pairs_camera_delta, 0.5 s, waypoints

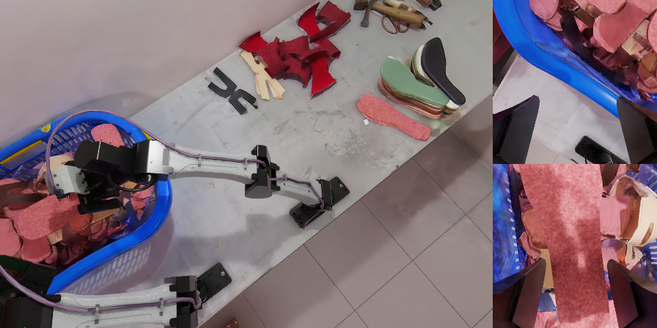R -378 72 821, -82 39 42, -36 -92 16, 68. L -450 265 696, -63 1 77, 34 -90 29, 87. Camera 1074, 0 -31 -95

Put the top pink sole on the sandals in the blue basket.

R: position x=-19 y=+5 z=+13 rotation rx=+0.3 ry=-1.1 rz=+2.3 grip=-16 | L: position x=+0 y=+0 z=+0
